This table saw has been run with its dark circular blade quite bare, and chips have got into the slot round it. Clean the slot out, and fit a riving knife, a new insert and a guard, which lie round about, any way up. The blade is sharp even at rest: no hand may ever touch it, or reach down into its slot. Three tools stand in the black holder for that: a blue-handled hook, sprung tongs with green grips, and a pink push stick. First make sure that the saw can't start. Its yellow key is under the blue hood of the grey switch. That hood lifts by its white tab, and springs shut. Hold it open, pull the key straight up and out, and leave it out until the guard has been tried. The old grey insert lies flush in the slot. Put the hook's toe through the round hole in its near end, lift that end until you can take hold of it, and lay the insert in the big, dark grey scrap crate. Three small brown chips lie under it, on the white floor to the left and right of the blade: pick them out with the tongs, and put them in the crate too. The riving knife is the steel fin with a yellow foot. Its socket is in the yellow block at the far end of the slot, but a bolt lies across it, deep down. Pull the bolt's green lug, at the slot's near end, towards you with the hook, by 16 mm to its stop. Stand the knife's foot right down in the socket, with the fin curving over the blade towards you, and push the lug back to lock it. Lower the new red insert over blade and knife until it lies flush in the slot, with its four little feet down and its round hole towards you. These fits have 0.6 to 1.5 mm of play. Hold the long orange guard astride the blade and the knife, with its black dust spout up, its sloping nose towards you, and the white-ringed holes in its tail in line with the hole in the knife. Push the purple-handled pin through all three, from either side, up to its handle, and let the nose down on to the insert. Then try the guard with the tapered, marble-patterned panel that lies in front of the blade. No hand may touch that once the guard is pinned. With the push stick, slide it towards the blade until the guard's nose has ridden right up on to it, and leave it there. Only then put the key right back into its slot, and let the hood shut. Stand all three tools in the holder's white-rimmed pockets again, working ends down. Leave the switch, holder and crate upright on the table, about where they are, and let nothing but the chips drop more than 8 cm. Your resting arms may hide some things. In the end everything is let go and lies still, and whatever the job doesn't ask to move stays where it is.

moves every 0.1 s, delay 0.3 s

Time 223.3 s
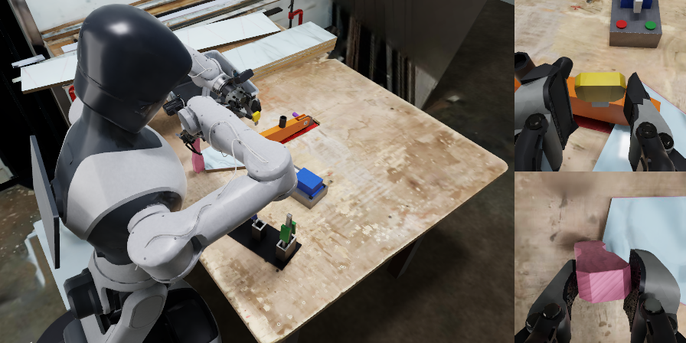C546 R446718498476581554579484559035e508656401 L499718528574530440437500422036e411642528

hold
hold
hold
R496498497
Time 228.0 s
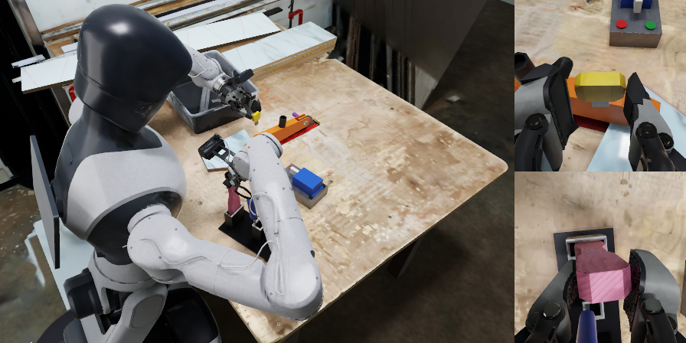C546 R480709442467583546566485574035e517665335 L499718528574530440437500422036e411642528

R500508500
R500508500
R500508500
R500508500
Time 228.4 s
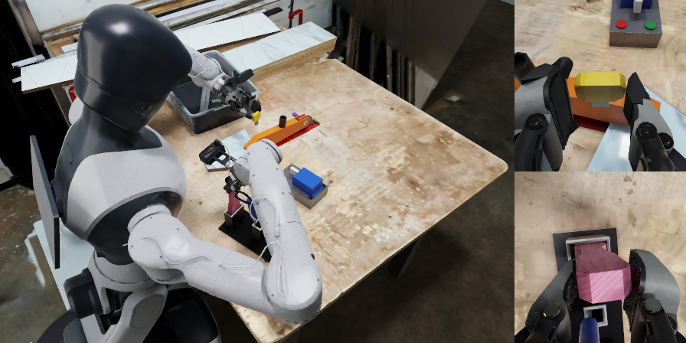C546 R480714442467583546566485574035e517667335 L499718528574530440437500422036e411642528

R500507500
R500504500499500500524
R500502500499500500524
R500501500500500500520
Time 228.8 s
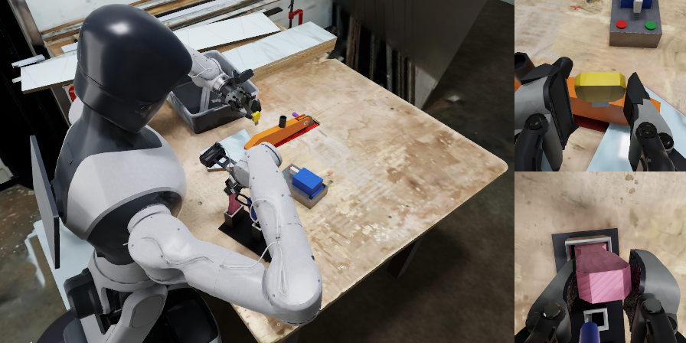C546 R480716442467583546566485574035e517668335 L499718528574530440437500422036e411642528

R501501500500501500505
hold
hold
hold
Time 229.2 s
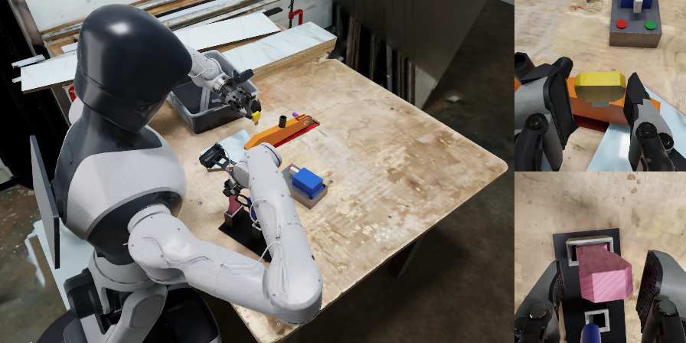C546 R480717442467583546566486574057e517668335 L499718528574530440437500422036e411642528

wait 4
R502495497
R504490495
R509478490
R514469486
R524467496500503494500
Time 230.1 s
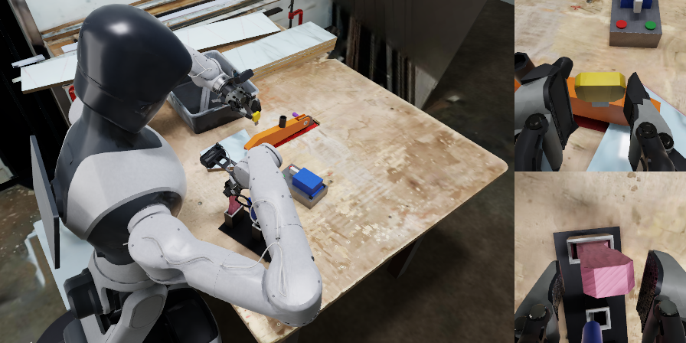C546 R480716441467583545566486573058e517668334 L499718528574530440437500422036e411642528

R530469506499505490500
R533473518496507487500
R537477525494509483500
R529489530491509481482
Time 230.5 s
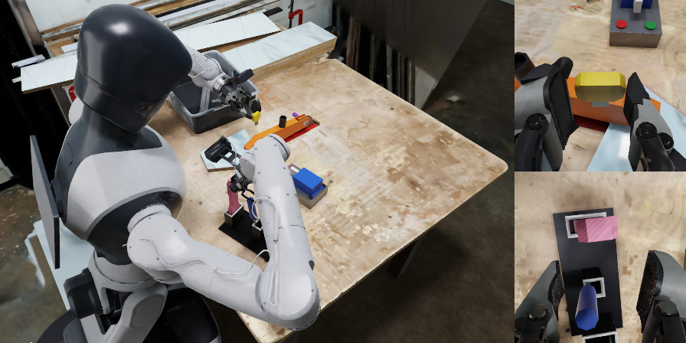C546 R487706437472585545567484572058e515663332 L499718528574530440437500422036e411642528

R523500531489510481482e499457553
R516510530487510482488e492454559
R516514529486511480500
R514520530487510480500
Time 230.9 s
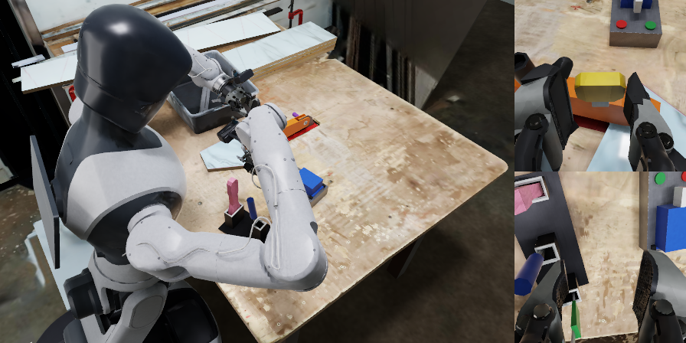C546 R502700447500593537573475564047e517652347 L499718528574530440437500422036e411642528

R513523532488510480500e474473571
R516530532492508479500e469477566
R520533533496506477500
R521540529501503479500
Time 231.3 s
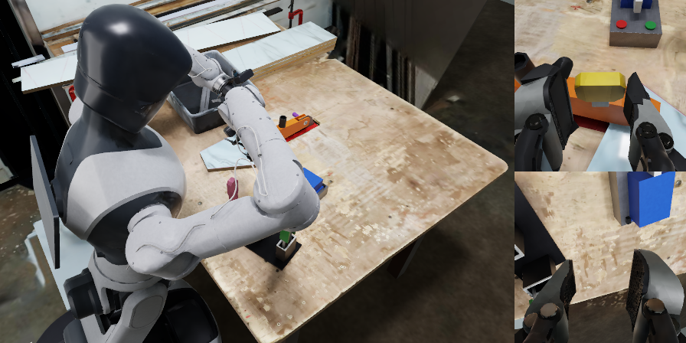C546 R510708460533593515575464555040e511639374 L499718528574530440437500422036e411642528

R519545528505499481500e479508544
R517544522505498484500e480510538
R518537519505498484500
R513530516505498488500
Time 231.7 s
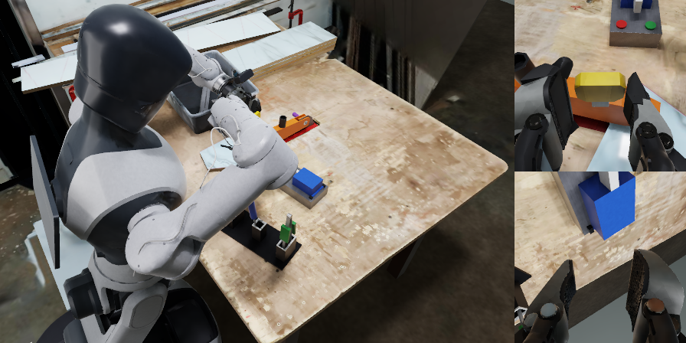C546 R519720471559580514566443549040e503637394 L499718528574530440437500422036e411642528

R508526512503498491500
R506517509502499494500
R503512506501499497500
R501505504
